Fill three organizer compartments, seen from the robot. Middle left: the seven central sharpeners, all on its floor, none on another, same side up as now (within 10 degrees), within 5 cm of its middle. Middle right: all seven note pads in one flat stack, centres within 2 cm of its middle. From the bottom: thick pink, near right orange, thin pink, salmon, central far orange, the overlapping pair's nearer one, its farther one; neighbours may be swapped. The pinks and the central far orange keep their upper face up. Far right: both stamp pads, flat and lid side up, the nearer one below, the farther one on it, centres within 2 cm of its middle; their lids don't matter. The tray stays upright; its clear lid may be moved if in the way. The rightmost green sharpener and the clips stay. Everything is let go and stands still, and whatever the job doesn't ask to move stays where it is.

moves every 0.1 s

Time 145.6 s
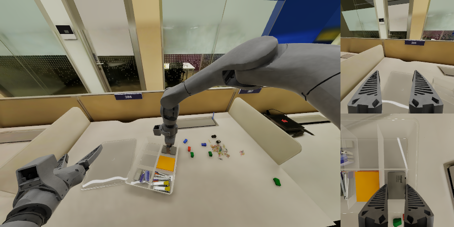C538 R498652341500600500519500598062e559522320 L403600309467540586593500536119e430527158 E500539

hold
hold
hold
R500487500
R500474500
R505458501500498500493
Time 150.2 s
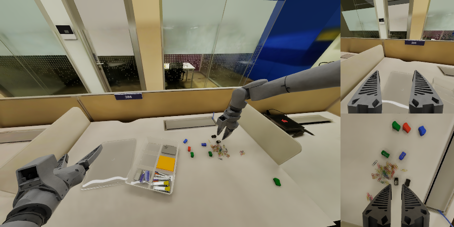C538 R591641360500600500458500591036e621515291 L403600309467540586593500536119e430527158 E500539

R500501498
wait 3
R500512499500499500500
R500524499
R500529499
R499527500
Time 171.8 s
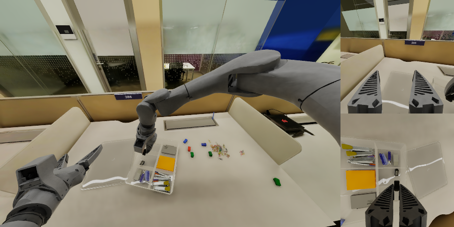C538 R461636327479598503404479519018e561530320 L403600309467540586593500536119e430527158 E500539

R500502502
hold
hold
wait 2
R497514502500499500490
R495528503
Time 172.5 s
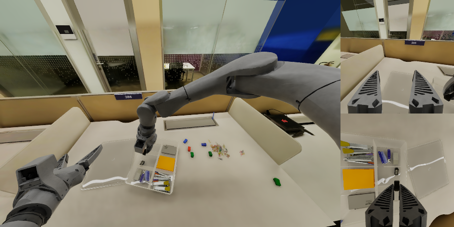C538 R461640329479598504404479518018e560532320 L403600309467540586593500536119e430527158 E500539

R495529502
R495523501
R495520502
R495521501
R496516499
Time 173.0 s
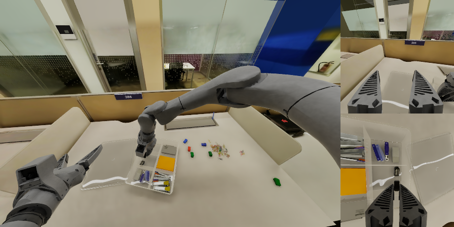C538 R458651330479598504404479518018e557539319 L403600309467540586593500536119e430527158 E500539

R497511498
R498506499
R499504500
R499502500500500500514
R500500500500500500505
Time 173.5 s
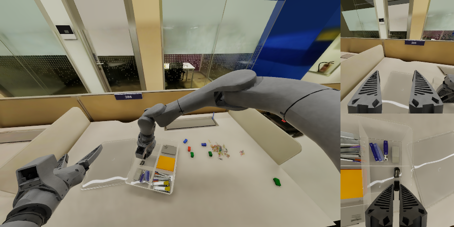C538 R458653330479598503404479518022e556541318 L403600309467540586593500536119e430527158 E500539

hold
Re501505499
Re501505499
hold
hold
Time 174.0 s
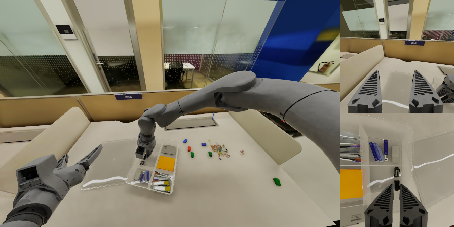C538 R458654330479598504404479518022e556541318 L403600309467540586593500536119e430527158 E500539

R503487499
R505474499
R508458501500501500500
R511448502500503499500
R522462507499509499506
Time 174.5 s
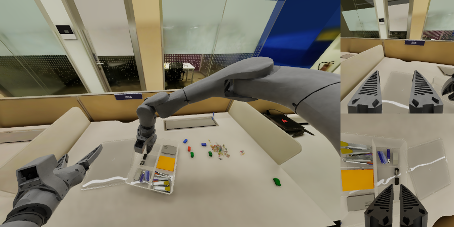C538 R462638329480598503404480522023e561533320 L403600309467540586593500536119e430527158 E500539

R532480510498513499506e527491501
R538493511497515498509
R537497509496516498506
R532499508497514499500
R533499509498513499505
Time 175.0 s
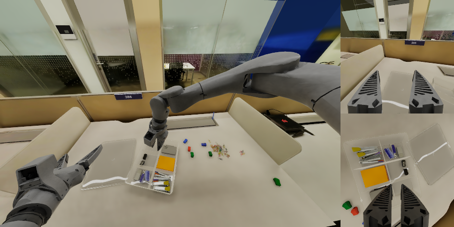C538 R478634333483599503412484545032e574531319 L403600309467540586593500536119e430527158 E500539

R535499509497514499505
R533500509498514499500
R533500509498514499500
R536500508498514498500
R533500509498513498500
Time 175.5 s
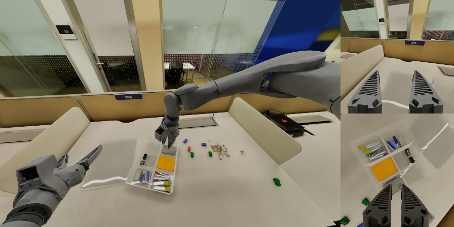C538 R494634337487599502425488565035e585530317 L403600309467540586593500536119e430527158 E500539

R533500509498514499500
R536500509498515499500
R533500508498514499500
R533500508498513499500
R535500509498514498500
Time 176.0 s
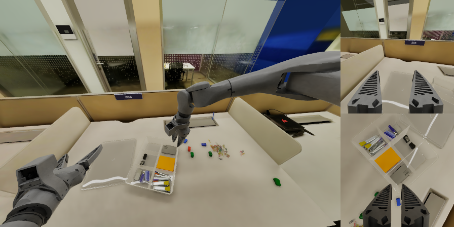C538 R510634341489599501442493581035e595530313 L403600309467540586593500536119e430527158 E500539

R533500508499514498500
R533500508499514498500
R536500508498515499500
R533500508499513499500
R534501508499513498500
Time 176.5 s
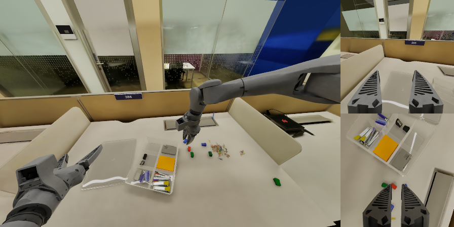C538 R527634345493600501462496592035e604530308 L403600309467540586593500536119e430527158 E500539

R535501508499515498500
R533500508499514499500
R534500509499514499500
R536500510499515498500
R534501509499514498500
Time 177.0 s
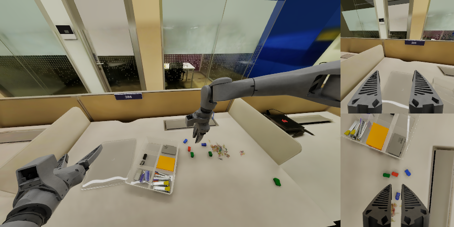C538 R543634349496600500485499599035e610530303 L403600309467540586593500536119e430527158 E500539

R534503509499514498500e512507489
R534504508500514498500
R524504505500510499500
R518505505500508499500
R517507505500508499500
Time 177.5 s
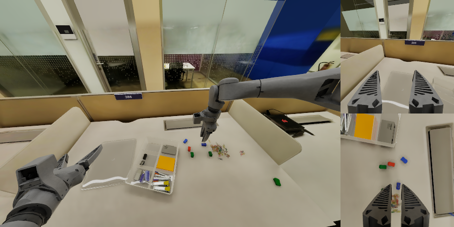C538 R555636352499600500503500600035e614533300 L403600309467540586593500536119e430527158 E500539

R516507504500508500500
R513506503499507500500
R511505503500505500500
R507505502500504500500
R504506501500503500500
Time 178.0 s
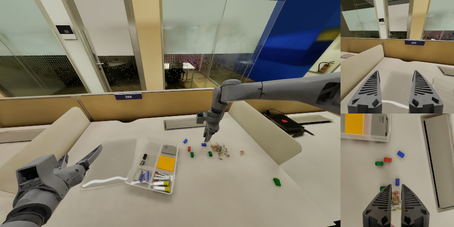C538 R560638353499600500511500599035e615534298 L403600309467540586593500536119e430527158 E500539

R503506501500503499500
R503506501500503499500
R502506502500503500500
R502506502e499498501
R502505501500502500500e499496502
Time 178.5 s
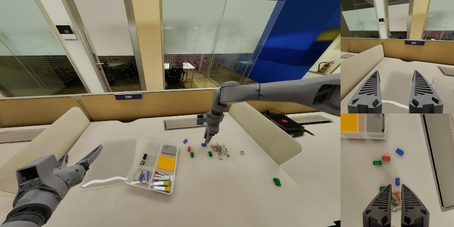C538 R561642353500600500516501599035e615536299 L403600309467540586593500536119e430527158 E500539

R501501503
R501499503
hold
hold
hold
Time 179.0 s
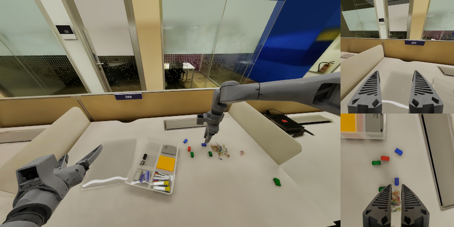C538 R562642353500600500516500599035e614535299 L403600309467540586593500536119e430527158 E500539

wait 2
R499513500
R499525500
R499530498
R498527498
R498519500
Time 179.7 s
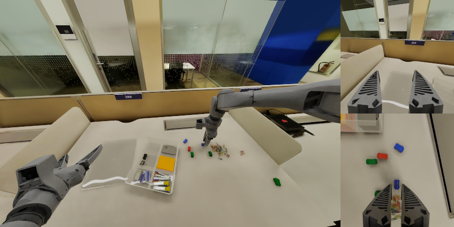C538 R562652353500600500517500599035e613540299 L403600309467540586593500536119e430527158 E500539

R498512500
R498506501
R499503502
R499501503500499500474
R499500502500499500474
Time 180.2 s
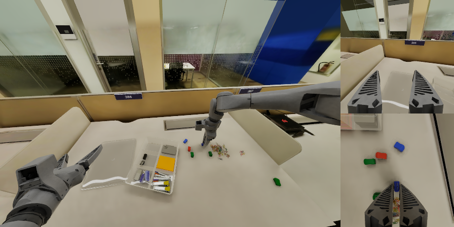C538 R562655353500600500516500599019e613541299 L403600309467540586593500536119e430527158 E500539

R499500500500500500488
R500500500500500500492
R500500500500500500492
R499500500500500500492
R499489500
R499478500
R489464497501492500490
